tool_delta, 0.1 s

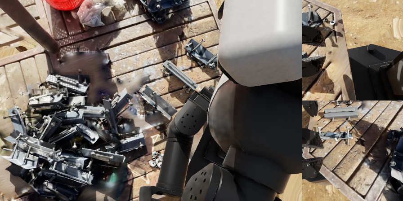R 267 1047 505, -26 86 -43, 54 50 68, 18. L 220 1117 216, 29 90 33, -58 44 -68, 20. Camera 1165, 0 99 17, 100 0 0

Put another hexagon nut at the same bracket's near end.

R500500500500500500501 L504533486494503506499
